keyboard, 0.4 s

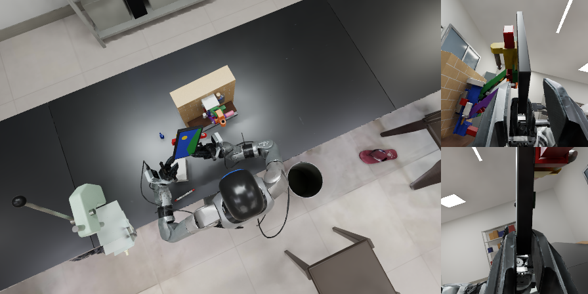R -116 967 193, -75 -63 -20, -46 29 84, 12. L -179 955 160, 48 -72 50, 48 -27 -84, 28. Camera 1189, -1 98 22, 100 1 0

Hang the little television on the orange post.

R> x12 L> d8 r10 w9 l1 x1
